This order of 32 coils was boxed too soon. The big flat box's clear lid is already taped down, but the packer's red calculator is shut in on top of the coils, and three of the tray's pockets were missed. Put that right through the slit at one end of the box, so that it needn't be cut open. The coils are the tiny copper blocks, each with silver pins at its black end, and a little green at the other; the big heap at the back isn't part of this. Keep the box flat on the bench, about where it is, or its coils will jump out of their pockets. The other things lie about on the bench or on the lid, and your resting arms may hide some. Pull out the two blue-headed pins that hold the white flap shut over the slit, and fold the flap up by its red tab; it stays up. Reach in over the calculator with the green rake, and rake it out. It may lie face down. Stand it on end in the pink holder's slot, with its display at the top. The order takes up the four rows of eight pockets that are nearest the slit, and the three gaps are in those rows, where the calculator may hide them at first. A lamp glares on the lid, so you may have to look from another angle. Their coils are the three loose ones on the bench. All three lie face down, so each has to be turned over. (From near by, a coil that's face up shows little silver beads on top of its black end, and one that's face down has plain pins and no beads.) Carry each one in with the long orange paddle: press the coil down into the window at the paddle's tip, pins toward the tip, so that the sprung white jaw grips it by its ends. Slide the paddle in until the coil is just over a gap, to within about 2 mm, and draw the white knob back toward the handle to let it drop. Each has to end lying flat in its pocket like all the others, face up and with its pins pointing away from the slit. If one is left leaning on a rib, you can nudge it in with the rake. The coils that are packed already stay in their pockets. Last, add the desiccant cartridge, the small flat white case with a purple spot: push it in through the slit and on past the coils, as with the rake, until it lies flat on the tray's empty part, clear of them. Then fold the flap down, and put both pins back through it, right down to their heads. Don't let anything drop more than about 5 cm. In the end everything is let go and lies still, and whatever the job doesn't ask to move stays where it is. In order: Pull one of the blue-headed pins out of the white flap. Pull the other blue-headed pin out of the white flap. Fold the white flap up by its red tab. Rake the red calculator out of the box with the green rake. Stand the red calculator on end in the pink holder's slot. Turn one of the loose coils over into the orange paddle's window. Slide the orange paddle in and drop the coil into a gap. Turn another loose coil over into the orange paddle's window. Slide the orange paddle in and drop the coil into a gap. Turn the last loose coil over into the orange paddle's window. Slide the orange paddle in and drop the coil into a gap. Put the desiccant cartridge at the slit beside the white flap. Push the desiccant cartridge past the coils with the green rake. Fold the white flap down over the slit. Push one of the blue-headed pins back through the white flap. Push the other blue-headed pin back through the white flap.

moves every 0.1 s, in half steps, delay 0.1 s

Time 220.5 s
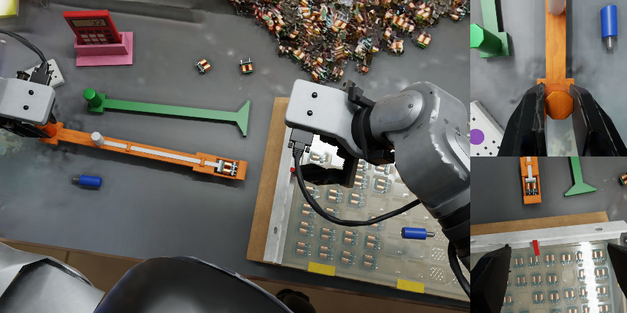C577 R520643290452587512526501597079e559596243 L432665299542590489480498402018e418600265

R538502507 L507490506502498499490
R538506507500504500500 L510494508
R538516507e507518490 L513496509
R538520507500504500500e507522490 L514498511
